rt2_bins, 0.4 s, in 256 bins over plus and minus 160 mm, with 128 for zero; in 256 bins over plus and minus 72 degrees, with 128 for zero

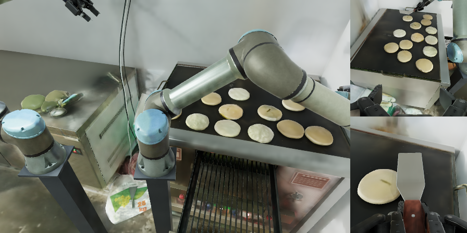R 307 -1013 214, 79 3 -61, 10 -99 7, 29. L 478 76 582, -6 -69 -72, -100 9 0, 87. Camera -530 -344 849, 76 5 -65, 4 -100 -2

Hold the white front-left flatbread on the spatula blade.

0 149 166 159 123 155 175 255 128 128 128 128 128 128 1
